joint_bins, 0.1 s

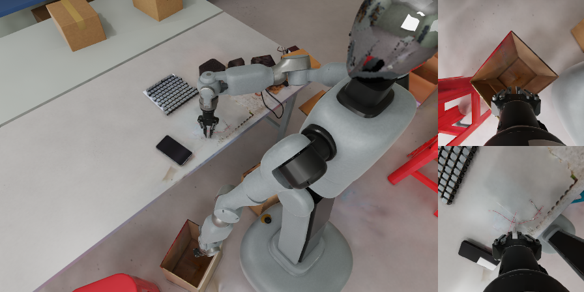R joints -6 90 -46 61 155 17 85, 488 103 12, -6 8 -99, -78 -62 -1, 17. L joints 46 -71 121 -17 -125 -3 0, 221 419 -463, 19 14 -97, -40 -90 -20, 16. Camera -152 625 1105, 42 -39 -82, -68 -74 0

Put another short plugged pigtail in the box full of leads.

128 128 128 128 128 128 128 43 128 128 128 128 128 128 128 43
